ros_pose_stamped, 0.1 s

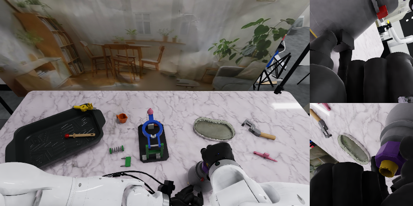R 324 -211 147, 0 -6 -100, -98 21 -1, 40, tips -24 -122 189, -8 -178 199, -24 -135 99, -2 -129 88, 10 -129 84. L 276 -166 29, 74 -45 -50, -52 -86 1, 15, tips -8 143 195, 2 160 183, -23 135 90, -9 132 79, 7 126 76. Camera 96 -11 705, 68 0 -73, 0 -100 1
right_pose: {position: {x: 0.3240, y: -0.2111, z: 0.1471}, orientation: {x: 0.626, y: -0.779, z: 0.024, w: 0.020}}
right_gripper: {position: 0.0399}
right_thumb: {thumb_x: -0.0239, thumb_y: -0.1220, thumb_z: 0.1885}
right_index: {index_x: -0.0082, index_y: -0.1782, index_z: 0.1992}
right_middle: {middle_x: -0.0238, middle_y: -0.1348, middle_z: 0.0987}
right_ring: {ring_x: -0.0025, ring_y: -0.1292, ring_z: 0.0883}
right_little: {little_x: 0.0104, little_y: -0.1287, little_z: 0.0842}
left_pose: {position: {x: 0.2763, y: -0.1663, z: 0.0288}, orientation: {x: 0.833, y: -0.231, z: 0.483, w: 0.137}}
left_gripper: {position: 0.0149}
left_thumb: {thumb_x: -0.0081, thumb_y: 0.1432, thumb_z: 0.1949}
left_index: {index_x: 0.0017, index_y: 0.1599, index_z: 0.1833}
left_middle: {middle_x: -0.0226, middle_y: 0.1346, middle_z: 0.0897}
left_ring: {ring_x: -0.0095, ring_y: 0.1321, ring_z: 0.0792}
left_little: {little_x: 0.0068, little_y: 0.1259, little_z: 0.0758}

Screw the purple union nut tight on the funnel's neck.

right_pose: {position: {x: 0.3214, y: -0.2092, z: 0.1460}, orientation: {x: 0.559, y: -0.829, z: 0.021, w: 0.022}}
right_gripper: {position: 0.0246}
right_thumb: {thumb_x: -0.0242, thumb_y: -0.1219, thumb_z: 0.1886}
right_index: {index_x: -0.0084, index_y: -0.1784, index_z: 0.1993}
left_pose: {position: {x: 0.2762, y: -0.1645, z: 0.0262}, orientation: {x: 0.835, y: -0.231, z: 0.481, w: 0.134}}
left_gripper: {position: 0.0007}
left_thumb: {thumb_x: -0.0083, thumb_y: 0.1431, thumb_z: 0.1949}
left_index: {index_x: 0.0016, index_y: 0.1602, index_z: 0.1835}
